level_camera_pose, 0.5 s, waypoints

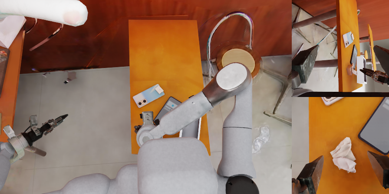R -9 1191 324, -4 92 39, 99 0 11, 68. L -387 1126 349, 70 33 63, 45 -89 -3, 80. Camera 1273, -1 93 37, 100 1 0
R498798331496592539599500511068 L403781337570533563545411497080

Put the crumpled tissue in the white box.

R497798331496592538599500511067 L438778347586498551514405472087
